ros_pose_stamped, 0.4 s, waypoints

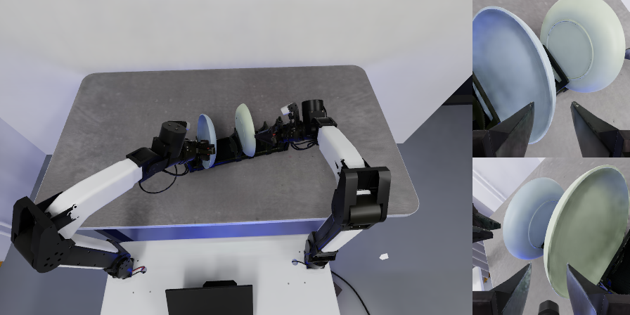R 361 -146 184, 25 87 -42, 66 -48 -59, 33. L 323 27 187, 57 -53 -62, -37 -85 39, 36. Camera -123 -50 870, 51 -2 -86, -5 -100 0
right_pose: {position: {x: 0.3609, y: -0.1463, z: 0.1842}, orientation: {x: -0.808, y: -0.243, z: -0.292, w: 0.450}}
right_gripper: {position: 0.0332}
left_pose: {position: {x: 0.3231, y: 0.0270, z: 0.1872}, orientation: {x: 0.894, y: -0.105, z: 0.351, w: 0.257}}
left_gripper: {position: 0.0356}

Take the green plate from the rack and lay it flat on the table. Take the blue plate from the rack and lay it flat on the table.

right_pose: {position: {x: 0.3717, y: -0.1168, z: 0.1722}, orientation: {x: -0.799, y: -0.248, z: -0.294, w: 0.462}}
right_gripper: {position: 0.0293}
left_pose: {position: {x: 0.3435, y: 0.0103, z: 0.1695}, orientation: {x: 0.892, y: -0.096, z: 0.354, w: 0.262}}
left_gripper: {position: 0.0312}
